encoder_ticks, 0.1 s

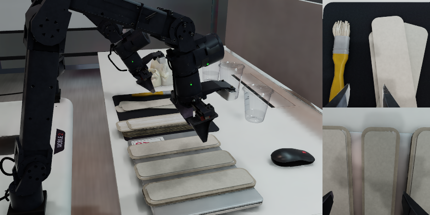R joints 14 100 82 -56 3 9, 375 -215 106, 23 1 -97, 8 -100 0, 81. L joints -18 87 45 -15 -10 -15, 349 222 51, 53 -1 -85, 2 -100 2, 39. Camera 143 -899 475, 19 90 -40, 98 -21 0
2202,3190,2984,1412,2082,2151,81,1848,3034,2563,1875,1938,1876,39

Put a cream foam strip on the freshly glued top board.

2202,3190,2984,1412,2082,2151,80,1831,3092,2674,1753,1933,1822,40
